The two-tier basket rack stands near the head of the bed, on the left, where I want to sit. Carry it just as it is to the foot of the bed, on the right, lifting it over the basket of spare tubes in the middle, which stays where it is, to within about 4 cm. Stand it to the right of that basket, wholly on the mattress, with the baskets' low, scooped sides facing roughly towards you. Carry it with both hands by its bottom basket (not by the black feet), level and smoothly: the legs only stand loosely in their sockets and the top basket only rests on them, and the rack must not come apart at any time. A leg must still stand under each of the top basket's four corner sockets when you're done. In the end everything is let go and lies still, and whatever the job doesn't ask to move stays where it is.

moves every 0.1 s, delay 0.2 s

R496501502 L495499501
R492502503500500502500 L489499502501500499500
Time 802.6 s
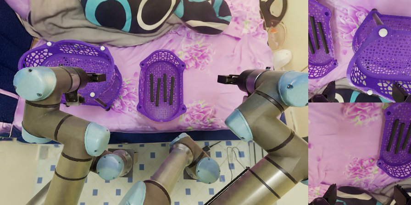C574 R575649318500587548400499502088 L433651323503588548400501505087

R479507509499499505494 L470496504502499497494
R469511513498499507494 L456495505503498496494
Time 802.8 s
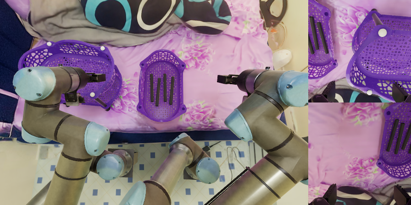C574 R575650319500587549400498502088 L432651323503588548400501505087

R455516518497499509489 L437494505504498496487
R451519519497499510494 L430493504505498495492
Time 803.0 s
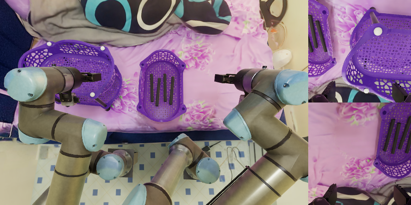C574 R569651321495588547400494501081 L424650324505587549400504503081

R447523520497498511488 L422493502505498495485
R447525519497498510493 L423494501505497494492
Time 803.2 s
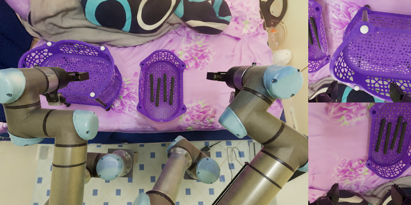C574 R562654323491588546401489501079 L415649324506586551400506503077

R447526518497499510486 L423496499505498495483
R447527517497499509492 L423497498505498494491
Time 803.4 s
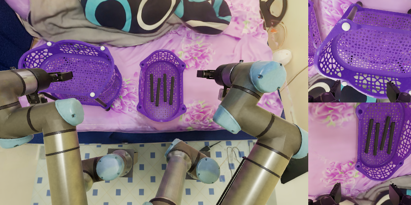C574 R550659327483588543402481500069 L397648324509583555400510501066

R448529517497499509486 L423501496505498495483
R448530516497498509493 L422503495505497494492
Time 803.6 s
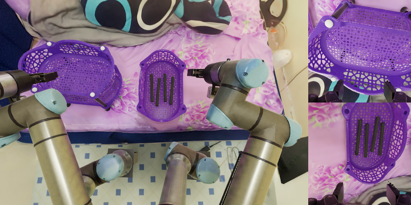C574 R542663330479588542403477500065 L386647323511581557401513500060

R450531516497499510487 L423508494505497494485
R450531515498499510494 L423511494506497494493
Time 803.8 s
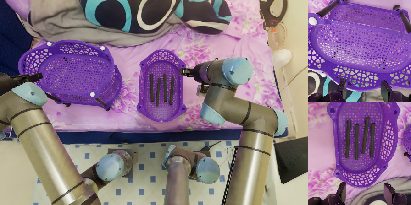C574 R530670333472588539405470499055 L369648321513579561401517499048

R450532515498499509491 L425518493506497494489
R449533515497498509500 L426522493506497494495
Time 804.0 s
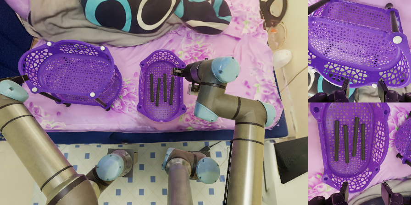C574 R523674335468587538406465499051 L358649320514576563402520498044

R450534515497499509495 L429530494506498493494
R451534514497499509500 L432535495506498493500
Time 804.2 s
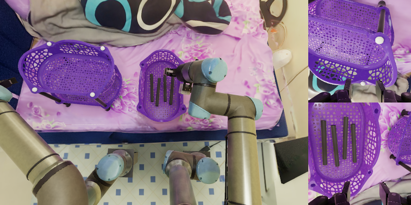C574 R514680337462585537408460499047 L344652319516573566403524497039

R451534514498499508500 L438546497507497493500
R451534514497498508500 L444552499507496493500
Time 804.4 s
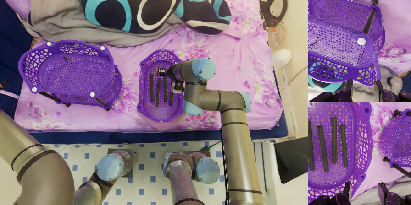C574 R505686340457584535411455499044 L331658317518570569404528497036

R451535514497499509500 L457563504507496492500
R452536514497499509500 L466568508507497492500
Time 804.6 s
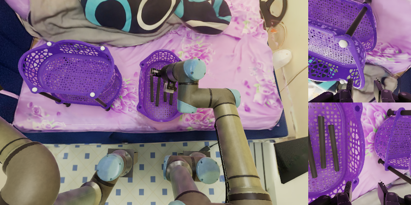C574 R493694343452581532414449499044 L317669316520565574406533496035

R452537514498499509500 L482573514507497492500
R453537514498499508500 L492574517507497492500
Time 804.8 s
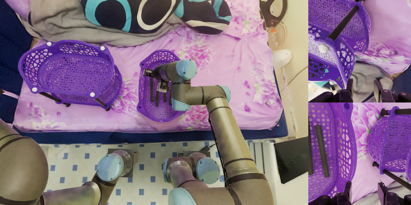C574 R487698345448580531416445500044 L312678317521561576407537495035

R454536514497499508500 L508572522506497492500
R454535514497499508500 L515569525506497493500
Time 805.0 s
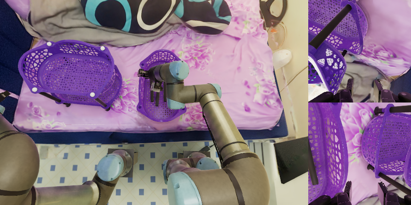C574 R478705347443577529419441500044 L308691319522557579409541496035

R458532514498499508500 L523560526505498494500
R462530512498499507500 L524552526504498495500
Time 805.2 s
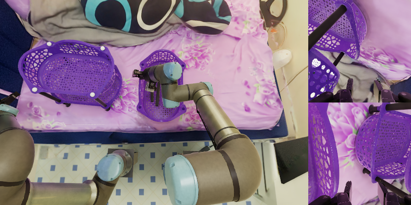C574 R469712350439575528422437501044 L310705323523552582411546496035

R471523510498499506500 L523538522503499496500
R477518508498499505500 L520530518502499497500
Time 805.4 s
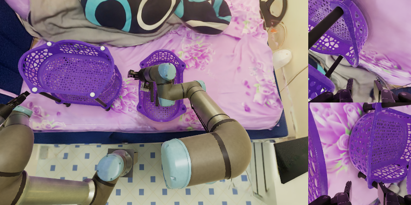C574 R460719352435571526426432501044 L315718330524548585413550496035

R486510505499499503500 L513517511
R491507503 L508511507501499498500
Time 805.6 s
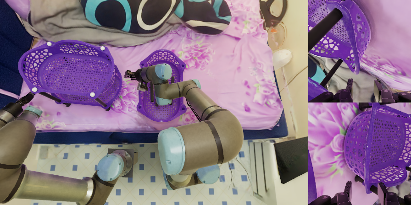C574 R456722353433570525428430502044 L317722333524546585414551496035

R497502501 L503504502
L502503501
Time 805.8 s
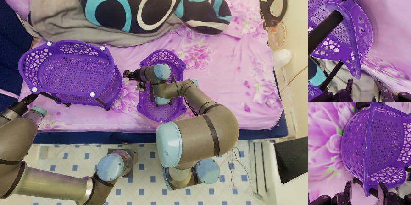C574 R454724354432569524429429502044 L320725335524546586415552496035

hold
hold
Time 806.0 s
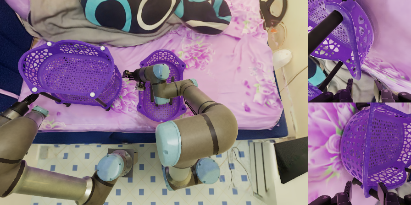C574 R453724354431569524429429502044 L320726335524545586415553496035

hold
R497503502 L502502504499501501500
R495506503 L505504507
R488514505500501500500 L509508516499501503500
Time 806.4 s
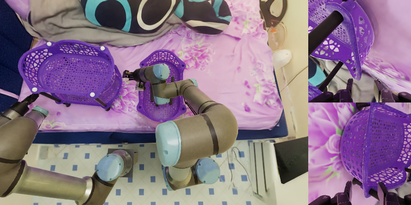C574 R453724354431569524429429502044 L320726335524545586415553496035

R483519506 L512511522499500504500
R479523507 L514515527498500506500
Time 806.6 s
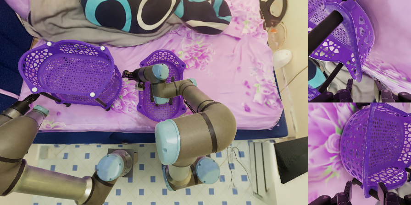C574 R452726355432569524429429502044 L321727337524546586414552496035

R479522508500501500500 L512516526498500507500
R481520507 L510515524498500509500
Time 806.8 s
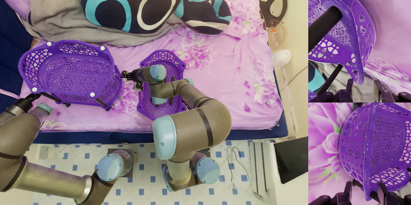C574 R448730356432569524429429502044 L324730343522548585412548496035

R483519507 L508515522497499509500
R487515505 L507512517497499508500
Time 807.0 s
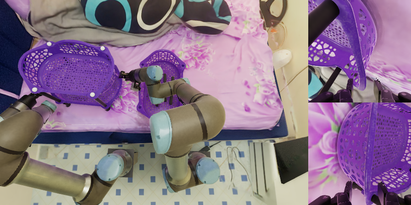C574 R445733357432569525429429502044 L325732346520549585411545495035

R489512504 L506510513498499507500
R493507502 L503506507499499504500
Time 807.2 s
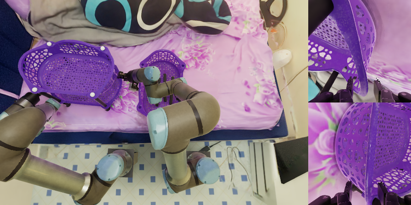C574 R442736359432569525429429503044 L327734350517552584408539494035

R496505502 L502504505500500503500
R498502501500500500460 L500502502500500501465
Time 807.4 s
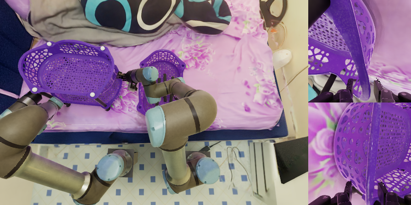C574 R440738359432569525429429503044 L328736353514554583406535493035

R499501500500500500460 L500501501500500501465
R499501499500500500460 L499500500500500500467
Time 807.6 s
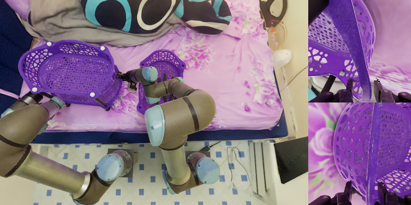C574 R439739359432569525429429503043 L328736353514554583406534493034

R500501499500500500473 L500500500500500500484
R501502500500500500477 L499500499500500500491
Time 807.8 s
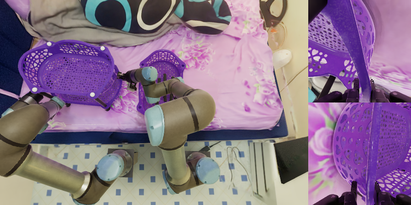C574 R439738359432569525430429502023 L328736354514554583406534493009

R501502500500500500477 L499500499500499500491
R501502500500500500477 L499500499500499500491
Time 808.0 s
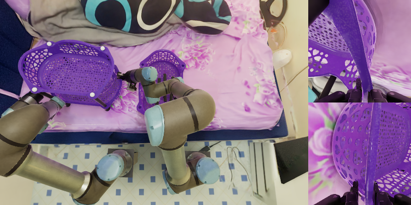C574 R439738359432569525430429502023 L328736354514554583406534493009

R501502500
R501502500
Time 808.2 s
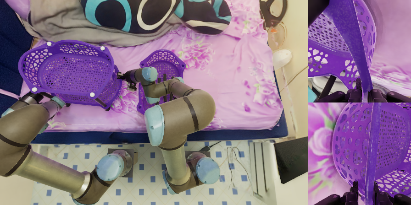C574 R439738359432568525430429502023 L328736353513554583406534493009

R501502500
R501498500 L499497500
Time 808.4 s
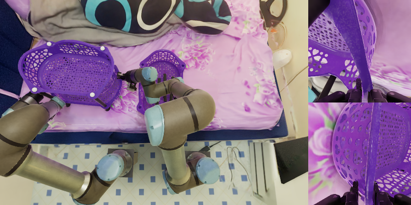C574 R439738359431568525430429502023 L328736353513554583406534493009

R501495500 L499494500
R501484500 L499482500
R501474501 L499472500
R501467501 L499465500
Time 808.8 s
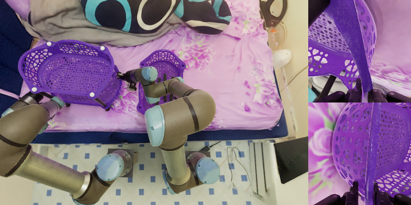C574 R439738359432569525430429502023 L328735353513554583406534493009

R501467501 L499467500
R501475501 L499474500
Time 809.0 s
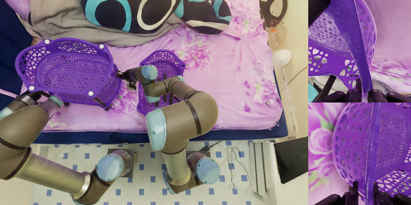C574 R439733359432569525430429502023 L328730353513554583406534493009

R500483501 L499482500
R500492501 L499492500
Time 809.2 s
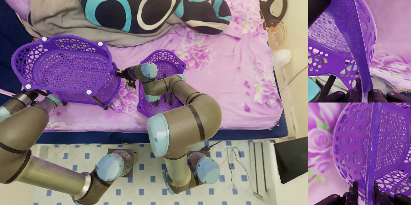C574 R439727359432569525430429502023 L328725353513554583406534493009

R500495501 L498495500
R500498501 L498497500
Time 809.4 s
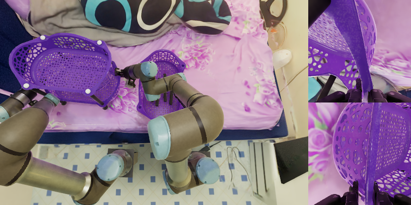C574 R439725359432569525430429502022 L328722353513554583406534493009

R500498501 L499497500
R501498501 L499498500
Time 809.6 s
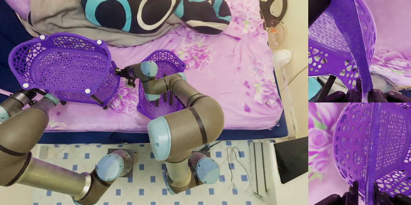C574 R439724359432569525430429502022 L328722353513554583406534493009

R501498501 L499498500
R501498501 L499498500
R501498501 L499498500
R501494501 L499493500
R501489501 L500489500
R504479502 L502478501
R506472502 L505471501
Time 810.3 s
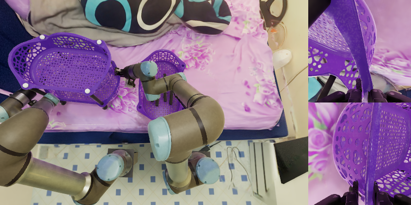C574 R439724359432569525430429502022 L328721353513554583406534493009

R512464502 L510462502
R516461502 L514460503500501500491
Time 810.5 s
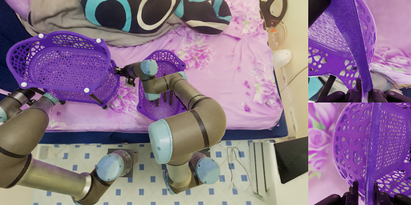C574 R440720359432569525430429502022 L329718353513554583406534493009

R523459503500501500490 L522459505
R528459504 L526460505
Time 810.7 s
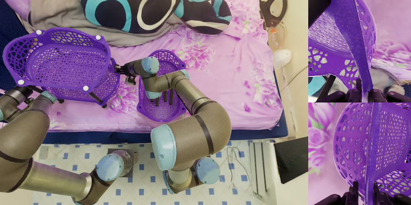C574 R442714359432569525430429502022 L331711354513554583406534493009

R536463504500502500490 L535464506500501501491
R541467504 L540468507
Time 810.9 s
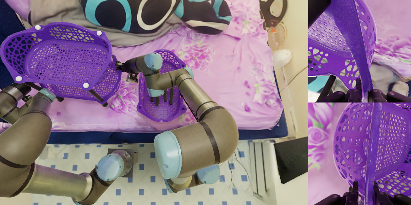C574 R446706360432569525429429503022 L335704355514554583406535494009

R550479504501502500490 L549478509
R555486504501502500490 L553485510500501500491
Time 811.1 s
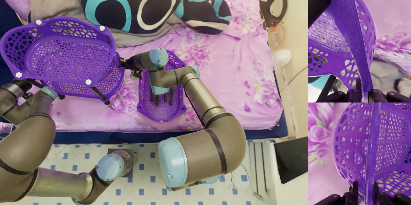C574 R452700361432569525429429504022 L341697356515554583406534494009

R562495503 L561493511500502500491
R565496504500502500490 L564496511500503500491
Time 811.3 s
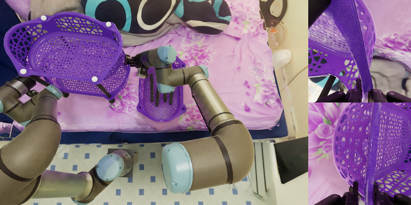C574 R464696362433569527429429504022 L353694359515555582406534495009

R570499504500503500490 L569499511
R572498504500503500490 L571498511501502500491
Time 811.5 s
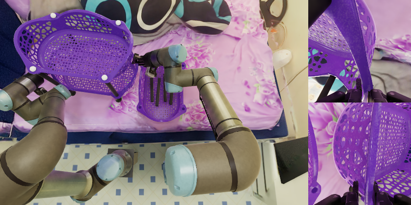C574 R473695363433569527430429505022 L362693361516555582406534496009

R574499503 L573498511501502500491
R574499502500502500490 L573497511
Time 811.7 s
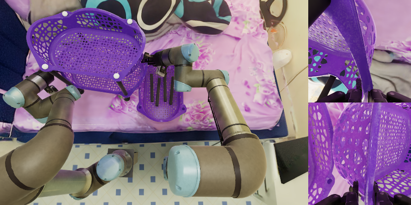C574 R486695364433569528430429506022 L375693363518555582406534497009

R574500502500503500490 L574498511500502501491
R575499502501503500490 L574498511500502500491
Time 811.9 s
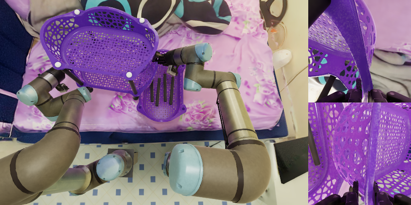C574 R499695365434569529430429507022 L388693366519554582406534499009

R574499502501502500490 L574498511500503500491
R574498502501502500490 L574498510
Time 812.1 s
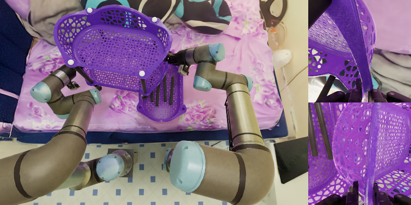C574 R517696365434569530430429509022 L405693369520555581406534500009

R574498502500503500490 L574498510501502500491
R575499502 L574498509501502500491
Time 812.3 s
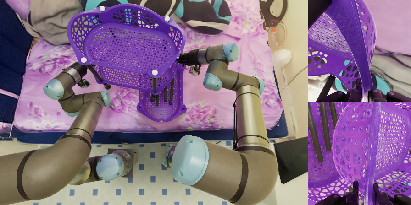C574 R527696366435569531430429509022 L416693371521555581406534502009

R574499501500503501490 L574498509501503500491
R574500500 L574498508
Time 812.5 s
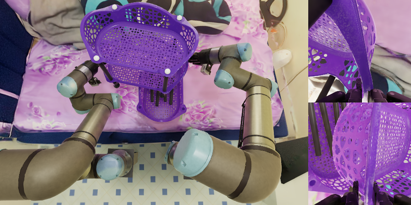C574 R540695367435569532430429511022 L429693373522554581406534503009

R574500500500503500490 L574498508500502500491
R574500500 L574499508500502500491
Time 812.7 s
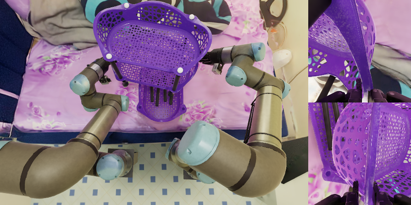C574 R554695367435569533431429512022 L443693375524554581406534505009

R574500500500503500490 L575499508500503500491
R574500499 L575499508
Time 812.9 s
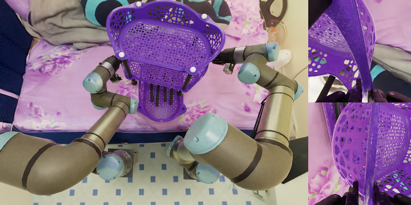C574 R571695368436569534431429513022 L460693378525554580406534506009

R574501498500503500490 L575499508500503500491
R574501498 L574499508
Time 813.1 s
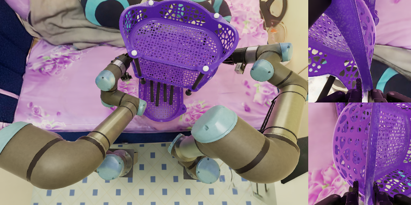C574 R581695368436569535431429514022 L471693379526554580406534507009

R574501498500503500490 L575499507500503500491
R574500498 L574499506
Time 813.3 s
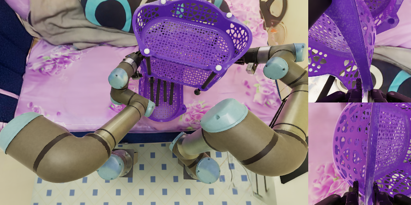C574 R595695368437569536431429515022 L484693381527554579406534509009

R573500497500503500490 L574500506500502500491
R573500497 L574500506500502500491
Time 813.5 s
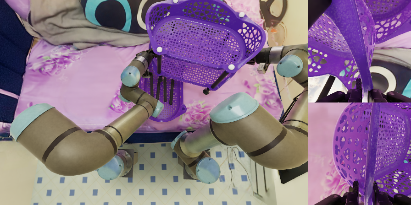C574 R608695368437569537431429516022 L498693383528554579406534510009

R573501496500503500490 L574500506500503500491
R573501496 L574499505
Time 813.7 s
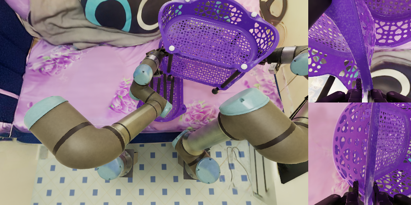C574 R622695368438569538431429517022 L512693384529554579407534511009

R571505495500503500490 L572504504500502500491
R568510496 L569508504500502500491
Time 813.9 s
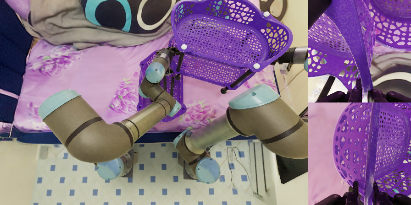C574 R635695368439569539432429518022 L525693386531555578407534513009

R562520496500503500490 L563518503
R559526496 L560525503500502500491
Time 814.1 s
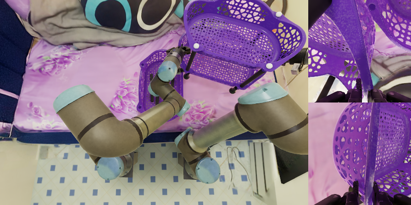C574 R648696367439569539432429519022 L539693387532555578407534514009

R551534495 L552533502
R547537496500501500490 L548536503501502500491
